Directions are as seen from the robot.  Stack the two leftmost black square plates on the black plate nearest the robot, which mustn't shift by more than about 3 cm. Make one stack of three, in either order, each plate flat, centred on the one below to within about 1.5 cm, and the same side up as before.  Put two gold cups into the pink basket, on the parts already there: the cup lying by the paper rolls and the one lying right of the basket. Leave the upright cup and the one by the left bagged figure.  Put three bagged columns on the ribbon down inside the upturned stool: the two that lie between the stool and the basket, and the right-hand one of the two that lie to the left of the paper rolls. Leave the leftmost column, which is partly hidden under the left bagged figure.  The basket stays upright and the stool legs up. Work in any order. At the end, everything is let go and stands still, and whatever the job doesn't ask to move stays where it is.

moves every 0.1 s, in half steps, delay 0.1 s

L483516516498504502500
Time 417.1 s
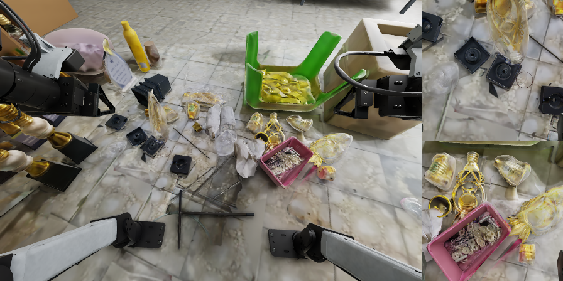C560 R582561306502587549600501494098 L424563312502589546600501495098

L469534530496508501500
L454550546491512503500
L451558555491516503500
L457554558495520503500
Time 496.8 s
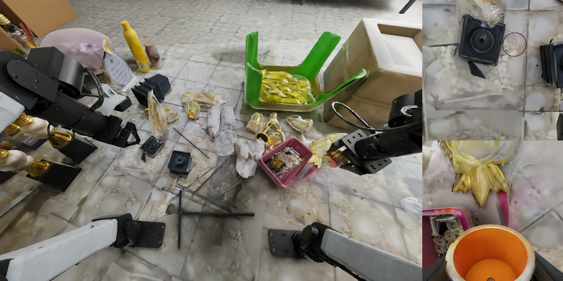C560 R596605295501598518549515414054 L431588307509597523595498469097

R480506509485442492500
R480508509485442492500
R480508511485442490500
R480510511487442492500
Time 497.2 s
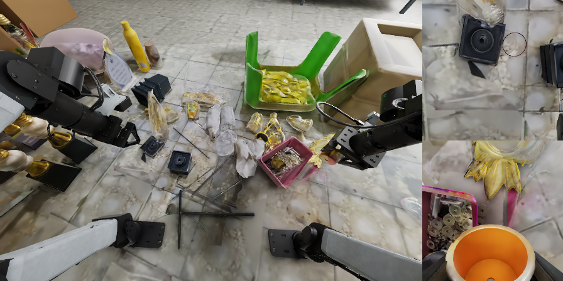C560 R593603297501599515571510431054 L431588307509597523595498469097

R480510511487444492500
R482512513487444492500
R480514513487442492500
R480516513487442494500
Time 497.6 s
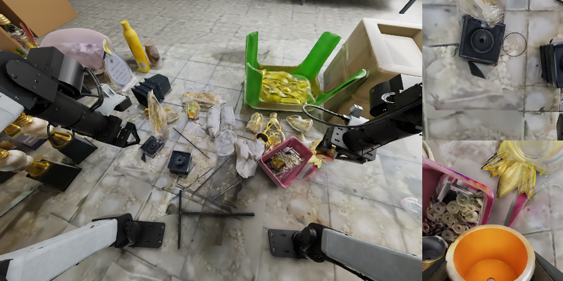C560 R589603299501599513588506453054 L431588307509597524595498469097

R480516513487442494500
R480516513487442494500
R478516513487442494500
R478518513486442496500
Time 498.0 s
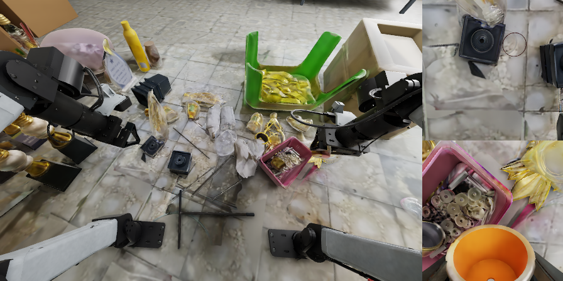C560 R586603302500599511598502479054 L431588307509597524595498469097

R480518513486442496500
R478518513486442496500
R478518513488442496500
R476516512488442496500
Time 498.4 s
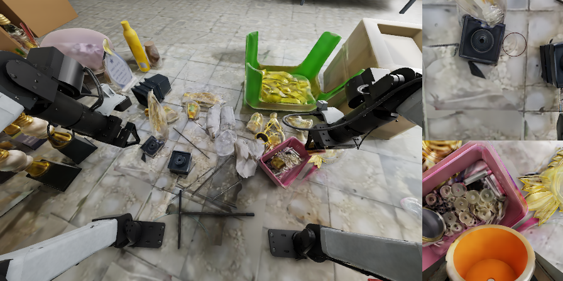C560 R582603304500600508600500507054 L431588307509597524595498469097

R476518510488442496500
R483516507488456498500
R485518506488460498500
R487518506488462498500
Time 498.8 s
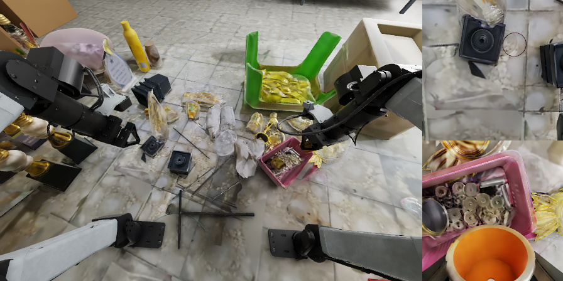C560 R579603306499600507595499531054 L431588307509597524595498469097

R483518505488462498500
R481518505488462498500
R483518505488460498500
R483518505488460498500
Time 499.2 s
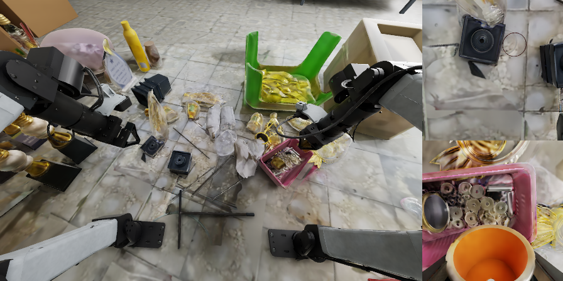C560 R577603307499600505588498547054 L431588307509597524595498469097

R487518504488472498500
R492518499488482498500
R494518497490490498500
R497518495490494498500
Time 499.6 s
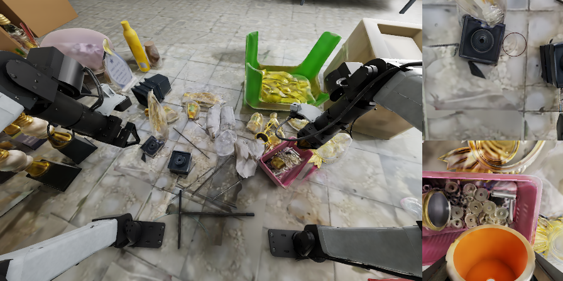C560 R576603308499600504581498558054 L431588307509597524595498469097

R497518495490496498500
R496518497490498498500
R496516497492498499500
R496510497
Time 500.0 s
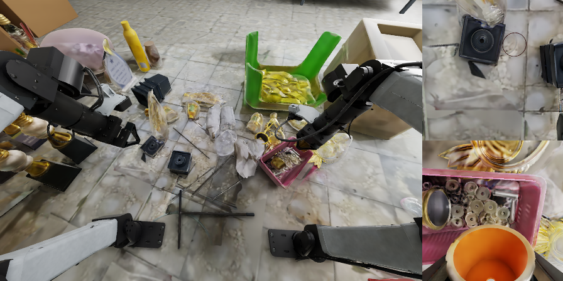C560 R575605308500600501580499560054 L431588307509597524595498469097

R498504498
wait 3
R499522496
R499540494
R499558494
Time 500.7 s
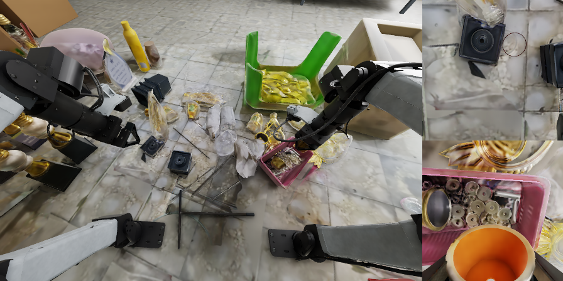C560 R575606307500600500580500560054 L431588307509597524595498469097

R500564500
R502546510506500499500
R502542514508500499500
R501540516508502499500
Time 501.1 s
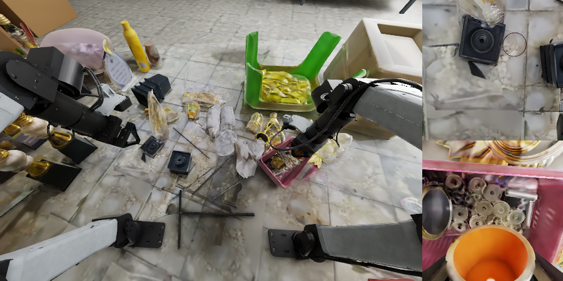C560 R575614305500600497580502560054 L431588307509597524595498469097

R502544512
R502536510
R502532510
R500528510
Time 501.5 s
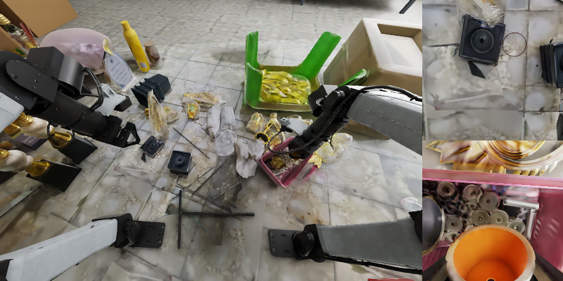C560 R575618306500600498580501560054 L431588307509597524595498469097

R501530508
R501532506
R501532504
R501532504
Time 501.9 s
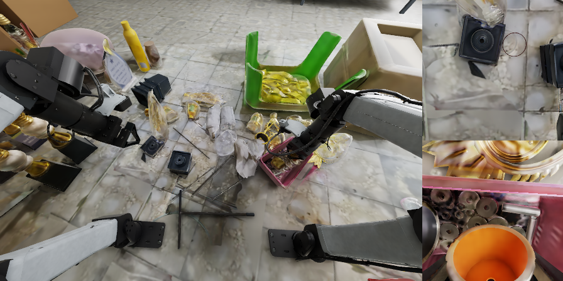C560 R575621306500600499580501560054 L431588307509597524595498469097

R501524506
R501518506
R501514506
R501514504
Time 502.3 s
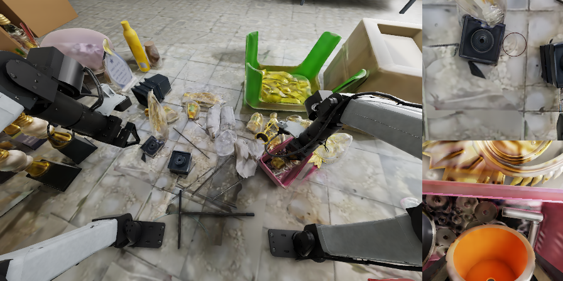C560 R575623306500600499580501560054 L431588307509597524595498469097

R502514502
R500510502
R500506502
hold
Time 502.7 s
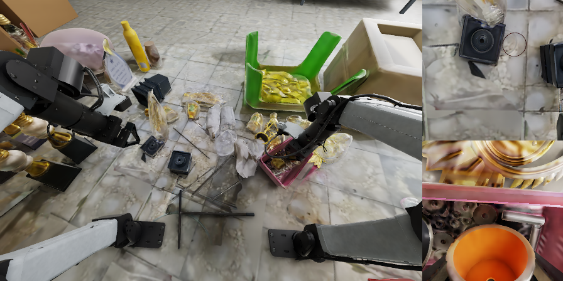C560 R575624307500600500580500560054 L431588307509597524595498469097

hold
hold
hold
hold
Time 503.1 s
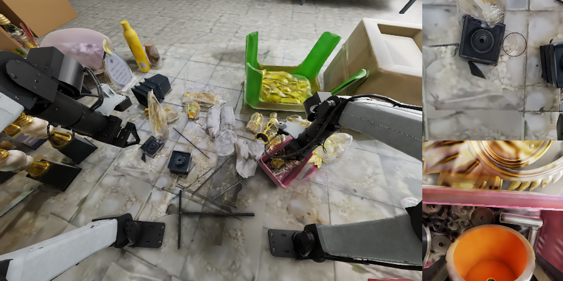C560 R575624307500600500580500560054 L431588307509597524595498469097

R500500498498500502514
R500500498498500500513
R500500498498500500508
hold
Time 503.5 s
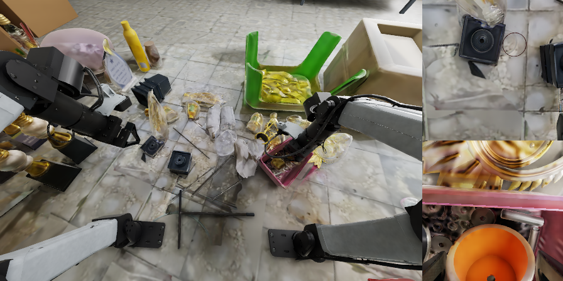C560 R575625307500600500580500560066 L431588307509597524595498469097

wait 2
R500474498
R500450498
R500426500
R501410504
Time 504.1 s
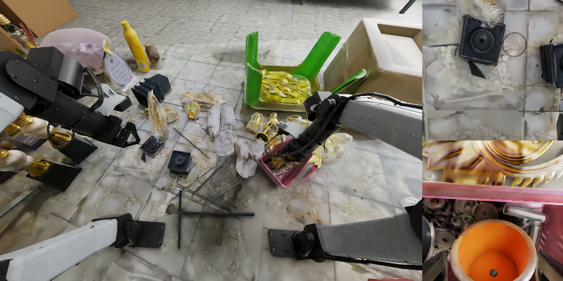C560 R575623307500600498580501560066 L431588307509597524595498469097

R491406503
R482406497504500501500
R456424507510508502500
R435442516516516502500
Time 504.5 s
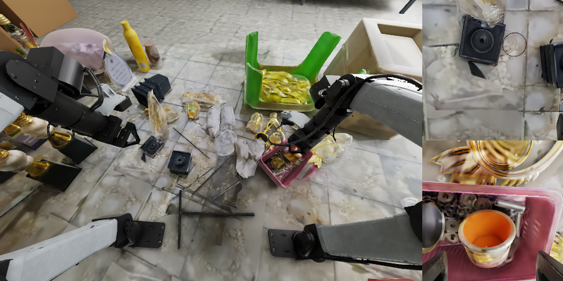C560 R574612309500600499580500560066 L431588307509597524595498469097

R430456521519518505500
R428462531525524506500
R426462543531528507500
R418462556537530508500
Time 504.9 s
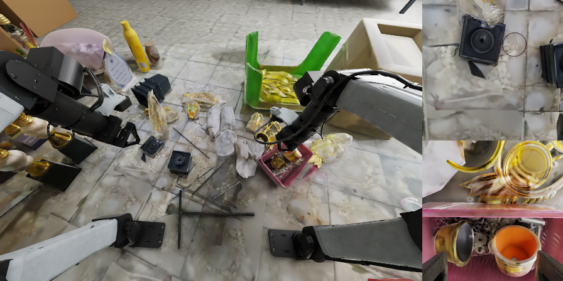C560 R563610311500600502584499555066 L431588307509597524595498469097

R437464551533524507500
R439464553535526508516
R438464559537528508516
R425464565539528508509
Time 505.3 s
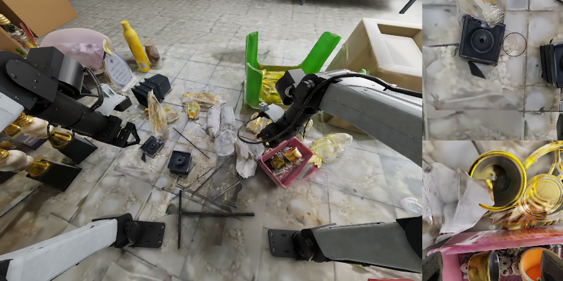C560 R552610314499600510589497546077 L431588307509597524595498469097

R438464557535522508500
R438466561535524510500
R435468569535526510500
R422468575539528512500
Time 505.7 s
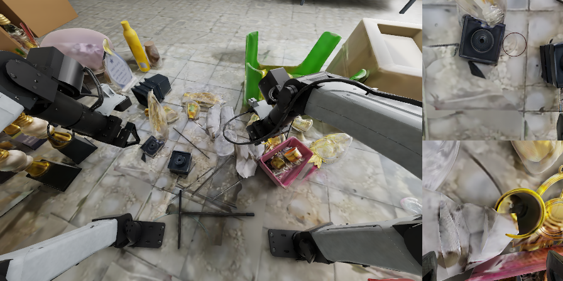C560 R542609318498598520593494537082 L431588307509597524595498469097

R433472566533520511500
R435474567532522513500
R430470572534524513500
R419468578538526514500
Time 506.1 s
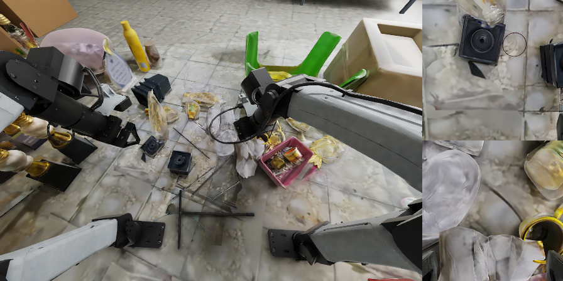C560 R532609323497596529596494528082 L431588307509597524595498469097

R429468566532520513500
R431468568534522513500
R430466572534526515500
R417466578538528516500
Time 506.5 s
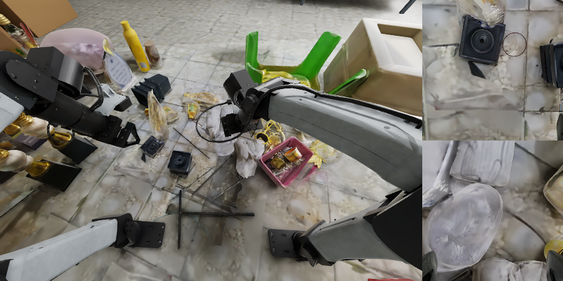C560 R521609329497593537598496520082 L431588307509597524595498469097

R429466566534520513500
R427464564534520515500
R429462568536524516500
R415460578538526518500
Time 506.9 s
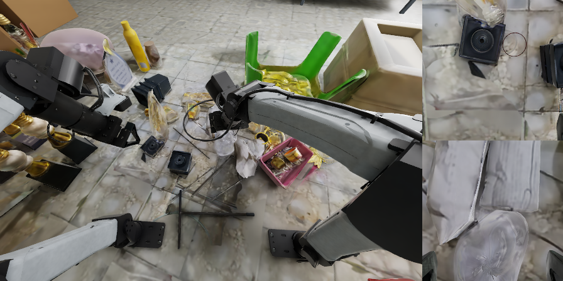C560 R511609334497589546599498512082 L431588307509597524595498469097

R431462564534522515500
R428464562534520517500
R427460564535522520500
R414458574537522524500
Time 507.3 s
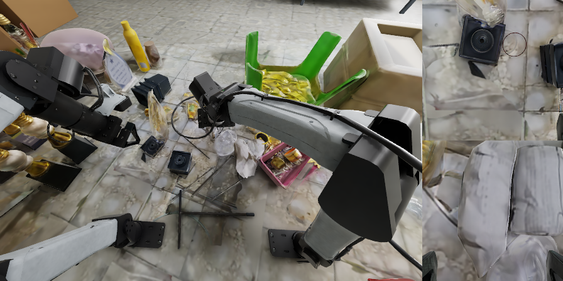C560 R500609340497584554600501503082 L431588307509597524595498469097

R430462562533518521500
R428462560533518521500
R430460558533520521500
R425458563533520521500
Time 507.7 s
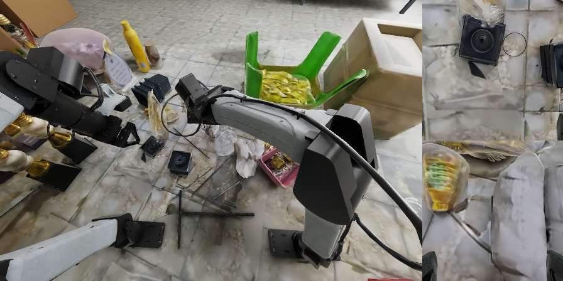C560 R490609346496579561600507496082 L431588307509597524595498469097

R429460556531518519500
R451462543526514516500
R461462541524512514500
R468462537524512514500
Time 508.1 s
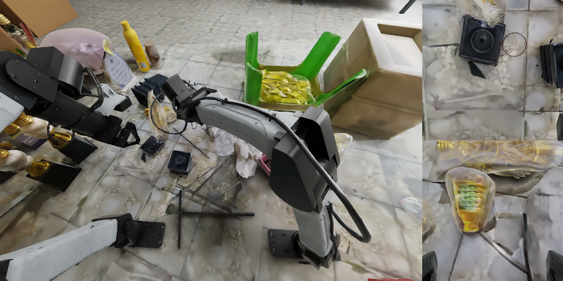C560 R481608350496574567599513491082 L431588307509597524595498469097

R464462539524512514500
R464466535522510514500
R465468531520508513500
R469466532521508511500
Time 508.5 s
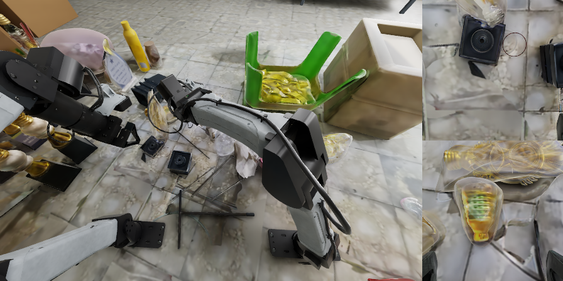C560 R478608352497571570598516489082 L431588307509597524595498469097

R469464532521508511500
R469464532521508511500
R474466526519506511500
R480468523517504511500
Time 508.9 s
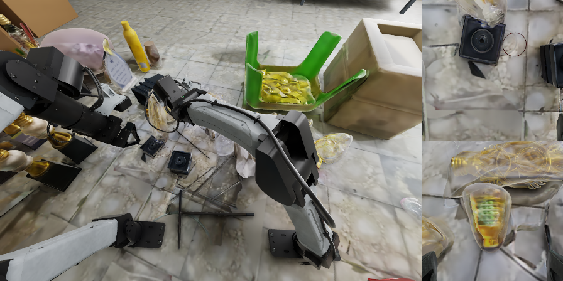C560 R475608354497569572597518487082 L431588307509597524595498469097

R484468522515504508500
R484470522515504508500
R484470522515504508500
R486470522515504508500
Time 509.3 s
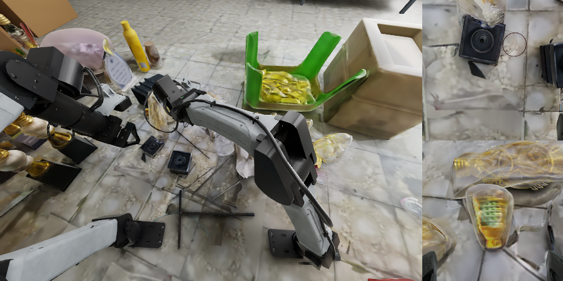C560 R475607354496568573597519487082 L431588307509597524595498469097

R487474518513504508500
R490480513509502505500
R493488507
R498498502
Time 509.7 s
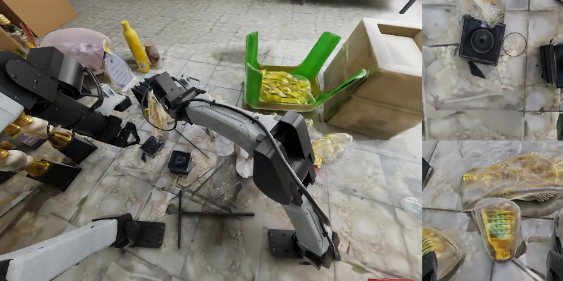C560 R473604357496564577596523486082 L431588307509597524595498469097

hold
R500504498
R502506498
R502506498
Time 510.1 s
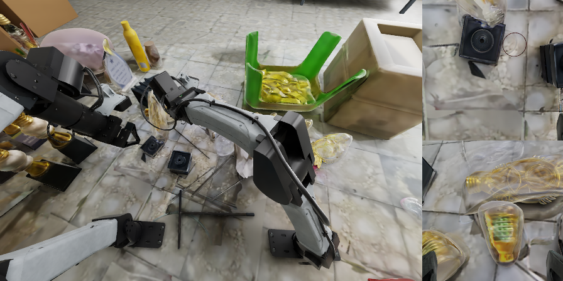C560 R473603357495563578596524487082 L431588307509597524595498469097

R502504498
R502504498
R502504498
R502504498
R502504498
R502528512498496498500
R502550527498494498500
R500574540498490498500
R502590549496486499500
R506568539496488499500
R502558537498488502500
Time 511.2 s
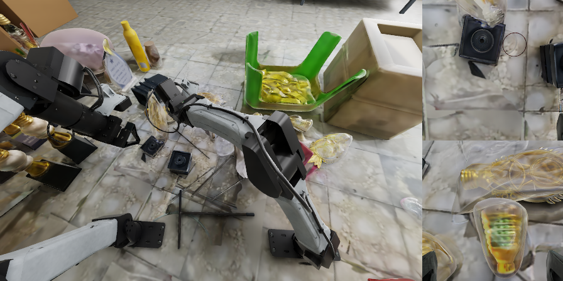C560 R473613362495563577597522489082 L431588307509597524595498469097

R492550535501488504500
R486554536501490504500
R490566541499492504500
R492552537499494504500
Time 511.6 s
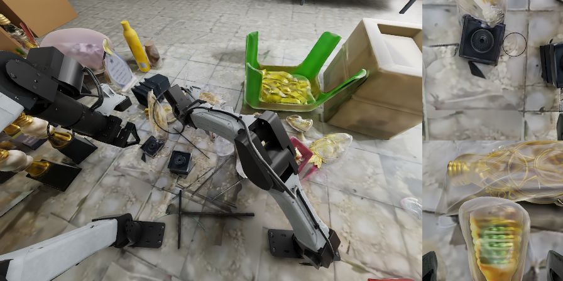C560 R473623366493564576597521491082 L431588307509597524595498469097

R490524535503494507500
R489498531505494509500
R485488530507494509500
R488492522503494507495
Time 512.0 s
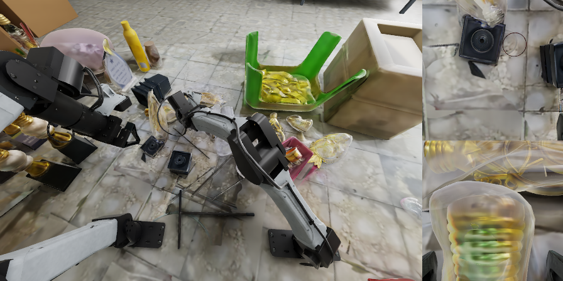C560 R473630370493565576597520491082 L431588307509597524595498469097

R493496517501496506495
R496494514501496504490
R496490512501496504490
R496490512501496504490
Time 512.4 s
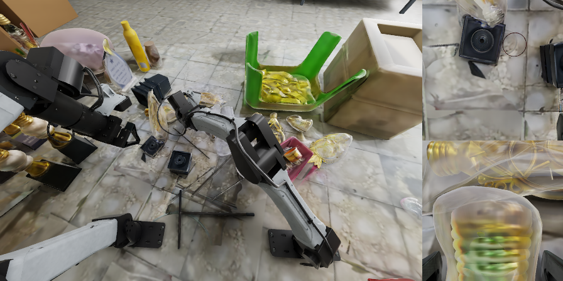C560 R472631371493564576597521492072 L431588307509597524595498469097

R496490512501496504490
R496490512501496504490
R499494508501498504490
R497498504502498502490
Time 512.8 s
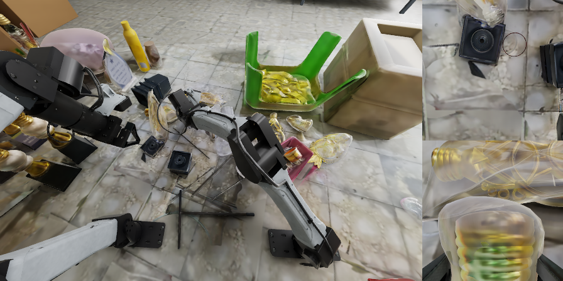C560 R472630372491564576597522493057 L431588307509597524595498469097

R496502499500498502490
R496502497500498500490
R498502498500500500490
R500504498500500500495
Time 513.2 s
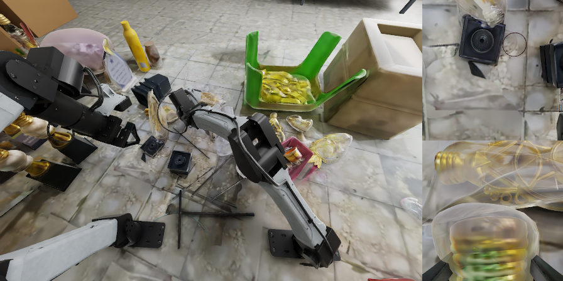C560 R472629372489564576597524494050 L431588307509597524595498469097

R500502498500500500495
R501482492500500500495
R502464484498500498505
R504436474
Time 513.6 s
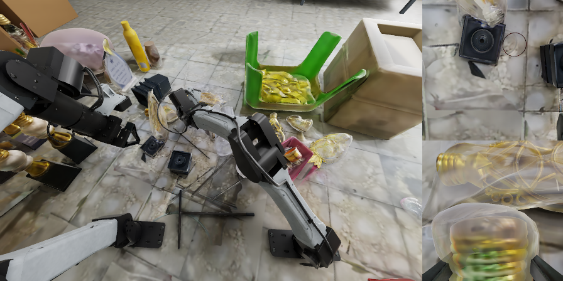C560 R472629373489563577597524494050 L431588307509597524595498469097

R507408467
R510388463
R508374461
R505388466
